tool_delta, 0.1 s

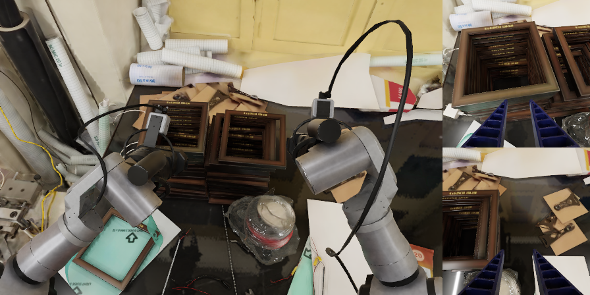R 215 657 479, 9 71 70, 99 0 -12, 40. L -120 688 484, 17 62 77, 98 -1 -21, 32. Camera 957, 0 81 58, 100 0 0

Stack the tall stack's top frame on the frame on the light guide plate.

R500500500500500500501 L510515508502501499499
